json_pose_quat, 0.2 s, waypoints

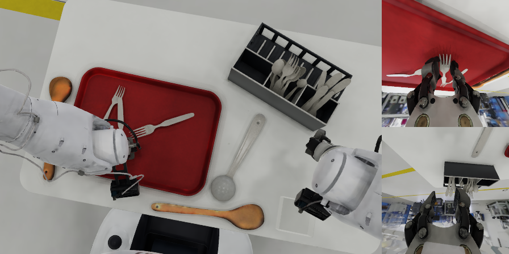R 375 -279 232, 36 -13 -92, 27 96 -3, 44. L 286 197 23, 8 4 -100, -35 94 1, 23. Camera 227 -11 998, 16 4 -99, 22 -98 0
{"right": {"position": [0.375, -0.279, 0.232], "rotation": [0.190, 0.131, 0.972, -0.042], "gripper": 0.044}, "left": {"position": [0.286, 0.197, 0.023], "rotation": [0.043, -0.175, 0.983, 0.012], "gripper": 0.023}}

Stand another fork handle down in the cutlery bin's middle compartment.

{"right": {"rotation": [0.189, 0.131, 0.972, -0.042], "gripper": 0.045}, "left": {"position": [0.290, 0.212, 0.041], "rotation": [0.014, -0.180, 0.984, 0.006], "gripper": 0.000}}
